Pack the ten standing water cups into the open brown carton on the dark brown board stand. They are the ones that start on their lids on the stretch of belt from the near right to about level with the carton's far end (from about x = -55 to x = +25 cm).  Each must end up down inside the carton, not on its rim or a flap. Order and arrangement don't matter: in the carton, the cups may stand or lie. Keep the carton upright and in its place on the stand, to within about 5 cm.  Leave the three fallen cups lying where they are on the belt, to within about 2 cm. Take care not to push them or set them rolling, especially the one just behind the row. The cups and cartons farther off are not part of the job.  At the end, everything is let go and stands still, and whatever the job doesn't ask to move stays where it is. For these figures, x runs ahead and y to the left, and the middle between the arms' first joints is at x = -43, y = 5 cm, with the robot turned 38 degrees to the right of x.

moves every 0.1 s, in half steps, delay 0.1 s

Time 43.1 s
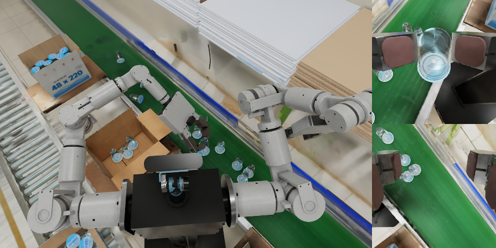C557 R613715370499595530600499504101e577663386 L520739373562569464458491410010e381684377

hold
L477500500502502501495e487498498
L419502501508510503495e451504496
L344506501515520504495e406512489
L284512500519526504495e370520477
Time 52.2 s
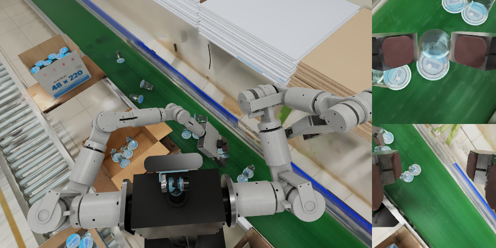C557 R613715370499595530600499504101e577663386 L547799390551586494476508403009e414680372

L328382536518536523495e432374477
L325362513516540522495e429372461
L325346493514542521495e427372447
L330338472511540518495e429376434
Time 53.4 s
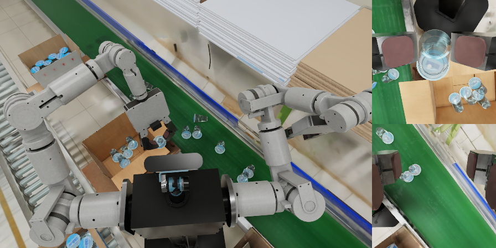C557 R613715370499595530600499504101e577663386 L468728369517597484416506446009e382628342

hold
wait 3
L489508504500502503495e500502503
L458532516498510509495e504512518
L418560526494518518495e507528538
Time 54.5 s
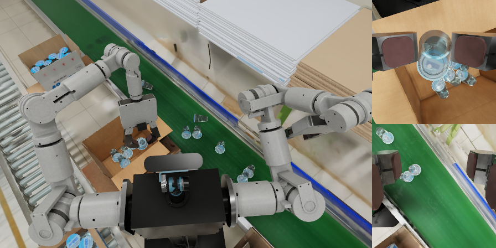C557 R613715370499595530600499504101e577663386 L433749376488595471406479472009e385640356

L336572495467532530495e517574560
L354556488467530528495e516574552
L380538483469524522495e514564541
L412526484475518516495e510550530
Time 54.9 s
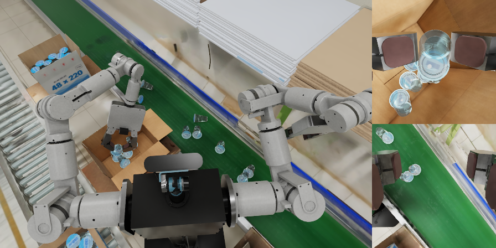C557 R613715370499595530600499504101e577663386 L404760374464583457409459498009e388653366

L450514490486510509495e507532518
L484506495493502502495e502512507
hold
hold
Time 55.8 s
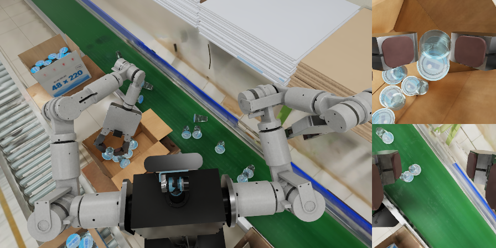C557 R613715370499595530600499504101e577663386 L394764373455575452411456514009e388661370

L474594488472552471495e444582531
L477606488470556467495e438596529
L483612490471556466495e438604523
L493604492478548466495e442598514
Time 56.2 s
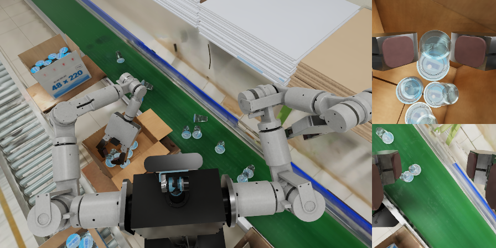C557 R613715370499595530600499504101e577663386 L388784371452576456419481555009e378677375

L498582493485536474495e451578506
L499550494489522484495e473550502
L500520497496508495495e490520500
L501504498
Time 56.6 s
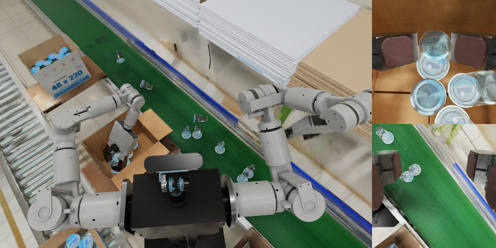C557 R613715370499595530600499504101e577663386 L388799371455579459433500574009e370692377

hold
hold
hold
L500500500500500500540
L500500500500500500540
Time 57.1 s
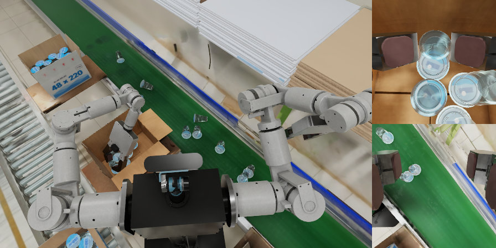C557 R613715370499595530600499504101e577663386 L388799371455579459433500574012e370692377

L500500500500500500540
L500500500500500500531
L500498500500500500522
L500500500500500500506
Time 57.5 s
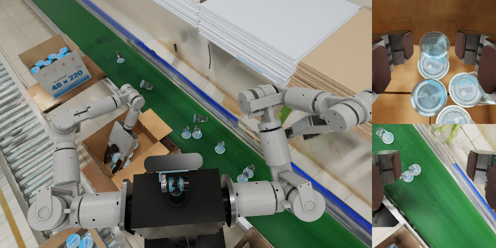C557 R613715370499595530600499504101e577663386 L388799371455579459433500574076e370692377

hold
hold
hold
hold
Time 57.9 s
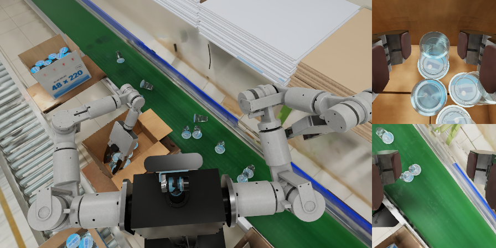C557 R613715370499595530600499504101e577663386 L388799371455579459433500574078e369692377

hold
L504490501502498497500e490490497
L515464504509490494500e471466488
L526428509518478489500e451438478
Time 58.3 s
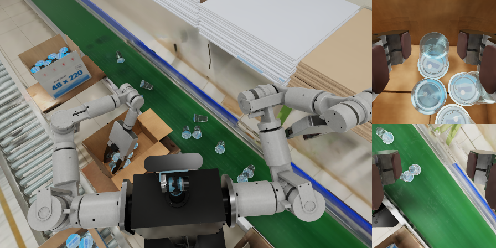C557 R613715370499595530600499504101e577663386 L389797371456580460432500573077e367689376

L536398509525470484500e429414461
L542372501528466479500e419400444
L546356489531466476500e413398427
L546348479532466477500e413404412
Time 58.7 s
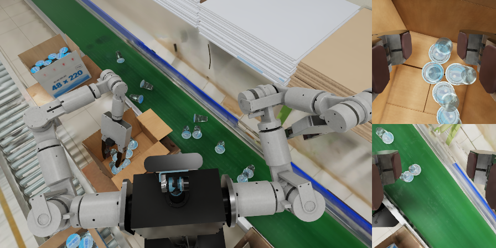C557 R613715370499595530600499504101e577663386 L397774371476592468416498555077e353672367

L541356466530470477500e420416407
L535372454527474478500e425434403
L524396451523478480500e436454412
L517424458518484486500e450470430
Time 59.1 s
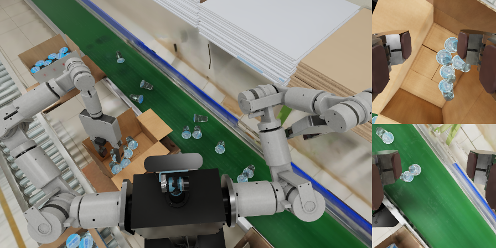C557 R613715370499595530600499504101e577663386 L406746362498599484406503534078e337656349

L508458476510492493500e474484458
L503484490505498496500e488496483
hold
hold
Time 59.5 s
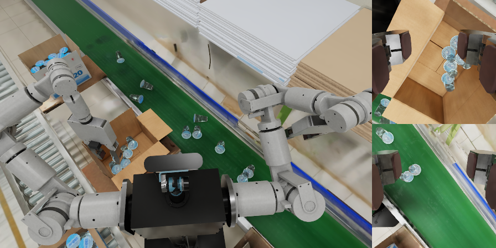C557 R613715370499595530600499504101e577663386 L408738357504600491405506529078e331653340

hold
hold
L507502500498498499500e502500504
L531508506498492496500e513500512
L564514511495486494500e526496525
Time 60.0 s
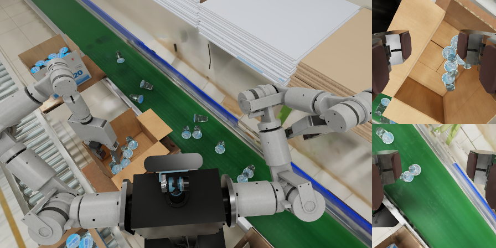C557 R613715370499595530600499504101e577663386 L409738357505599491404507528078e332653341

L593520513492480491500e541494536
L621526516491474488500e553496542
L644534515487468488500e563498550
L664540515484462485500e576502555
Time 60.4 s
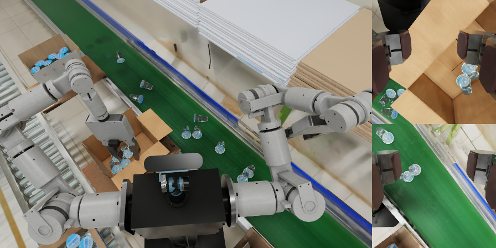C557 R613715370499595530600499504101e577663386 L432743361516598487402517509078e341652348

L679548512481456486500e584510558
L691552509480454487500e595516559
L696556505477452488500e602522557
L702558504472448487500e604528551
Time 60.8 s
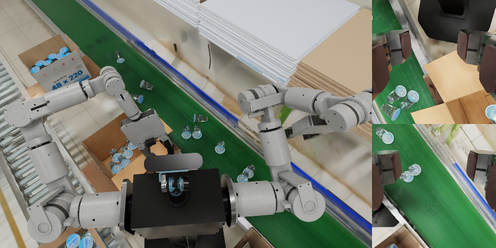C557 R613715370499595530600499504101e577663386 L473752364532593482408527471078e359654360

L701564499471446488500e611534546
L695566497471446488500e611540539
L686562492470448490500e607544531
L674562488472452491500e608548523
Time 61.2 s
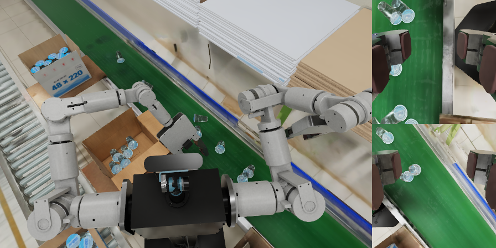C557 R613715370499595530600499504101e577663386 L516765365550585480432524431078e382662370

L660558487473454492500e599548515
L642554484473458492500e592546507
L626548482476464492500e580542503
L603540483480470493500e570538497
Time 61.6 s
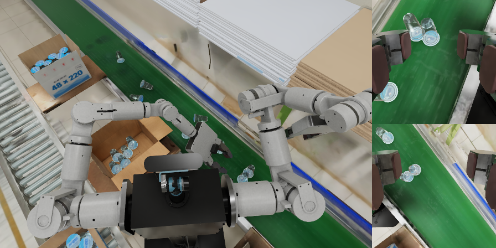C557 R613715370499595530600499504101e577663386 L550776364562577483462511408078e402671373

L579532485484474495500e554530495
L555522487487482498500e539522494
L532512491494492498500e522514497
L512506497e508506499
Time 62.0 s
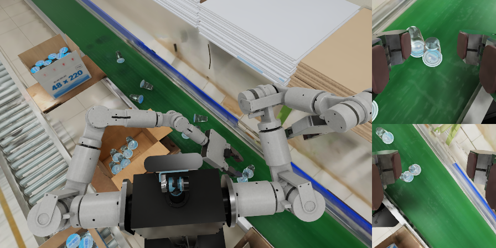C557 R613715370499595530600499504101e577663386 L566782361567573486478501402078e413677372

hold
hold
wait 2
L500514503500496500500e503508502
L508548509500490503500e512530504
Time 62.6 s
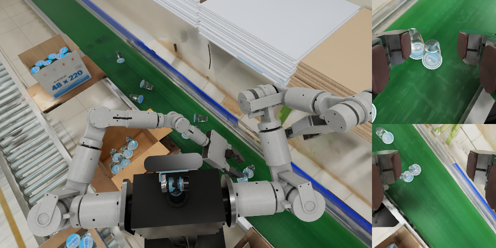C557 R613715370499595530600499504101e577663386 L567782361568573487480501402078e414679372

L518582509500486503500e525556504
L527596500500486497500e528570503
L532588487498486496500e527572500
L532568477496490495500e527564498
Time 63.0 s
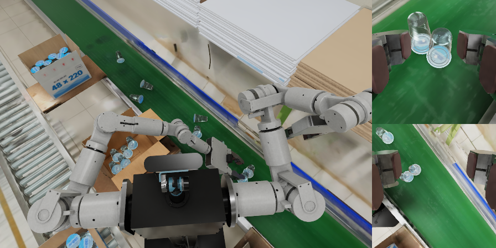C557 R613715370499595530600499504101e577663386 L571800363568573494491501400078e418689373

L525540476499496494500e517542498
L508518489e507516498
L504502495
hold
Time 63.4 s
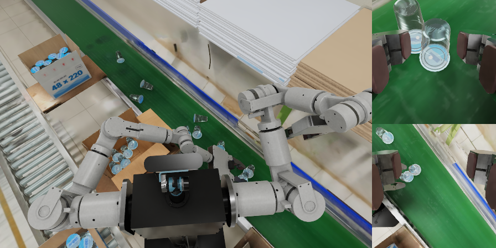C557 R613715370499595530600499504101e577663386 L575807360570571497495500400078e422697372

hold
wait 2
L500500500500500500460
L500498500500500500460
L500498500500500500467
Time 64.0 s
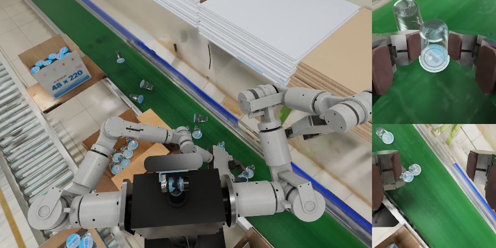C557 R613715370499595530600499504101e577663386 L575807360570571496495500400036e422697372

L499500502500500500473
L500500500500500500486e504486498
L500498500500500500494e504486498
L498500503500500500495
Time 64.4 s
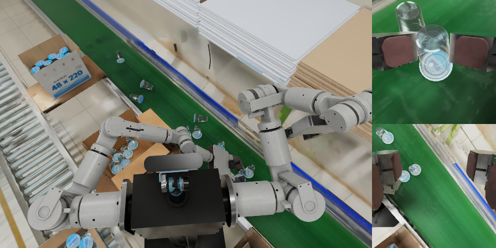C557 R613715370499595530600499504101e577663386 L576807361571571497495501400007e422696372

L500500500500500500495
hold
hold
L488492516e489492504
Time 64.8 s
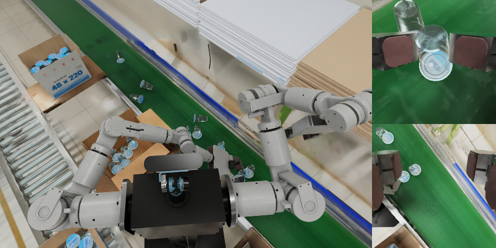C557 R613715370499595530600499504101e577663386 L575807360570571496495500400007e421694372

L454466558501498506495e458470513
L411428601502498511495e423440519
L381378625504500511495e391414518
L366336615505504506495e370400507
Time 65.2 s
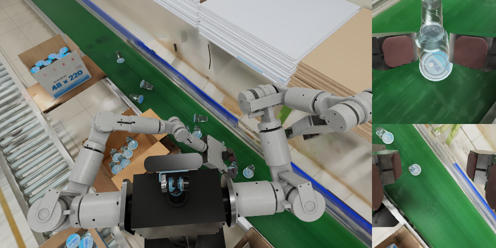C557 R613715370499595530600499504101e577663386 L562797373566575497494501400007e410686374

L363302582504508501495e360396490
L368286546505512496495e363400472
L382296517508516493495e378414463
L408334496506514492495e403438462
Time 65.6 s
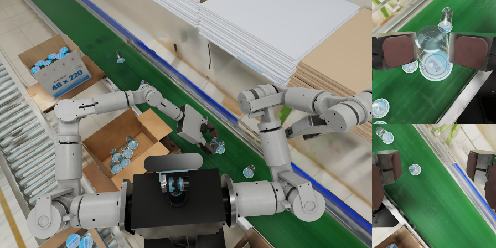C557 R613715370499595530600499504101e577663386 L533756387565576493485504401007e384667372

L446396489504508495495e442464474
L481458498e478484489
L500490497
L501498498
